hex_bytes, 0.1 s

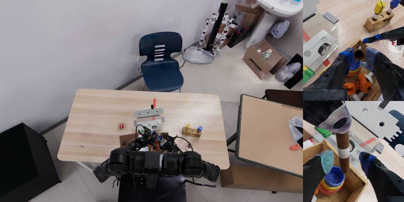R 67 1180 419, -59 20 78, 67 -41 61, 36. L 40 1144 420, 68 44 59, 70 -16 -69, 16. Camera 1324, 1 86 50, 100 -1 0

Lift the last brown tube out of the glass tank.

8067FF81D8008008009D08018067FD83F8017A3FAC
